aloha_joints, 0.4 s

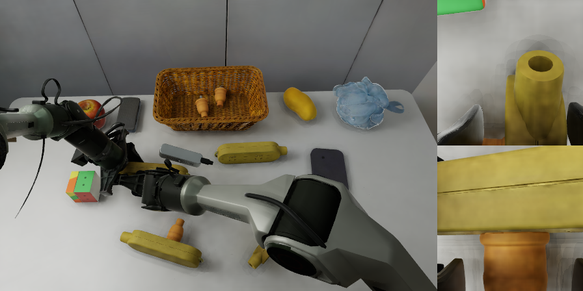R joints 60 143 -102 -36 34 96, 329 144 33, 45 21 -87, -9 -96 -27, 56. L joints -5 121 -69 -33 46 -65, 363 208 28, -3 -38 -92, 100 -7 0, 55. Camera 9 3 687, 55 0 -83, 0 -100 0
[-0.083, 2.119, -1.202, -0.570, 0.806, -1.133, 0.55, 1.049, 2.489, -1.775, -0.625, 0.600, 1.668, 0.56]

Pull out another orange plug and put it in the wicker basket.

[-0.097, 2.131, -1.198, -0.572, 0.778, -1.129, 0.00, 1.048, 2.497, -1.776, -0.632, 0.593, 1.676, 0.00]
